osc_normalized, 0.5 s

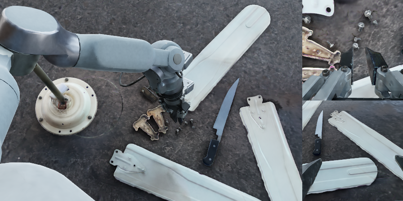R 289 -200 208, 79 15 -60, 16 -99 -3, 101. L 442 129 50, -9 -29 -95, 8 -96 28, 17. Camera 111 -15 1172, 28 21 -94, 60 -80 0

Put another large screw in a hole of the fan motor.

[0.000, 0.000, 0.000, 0.000, 0.000, 0.000, -1.00, 0.082, -0.061, -0.042, 0.310, -0.092, -0.016, 0.67]
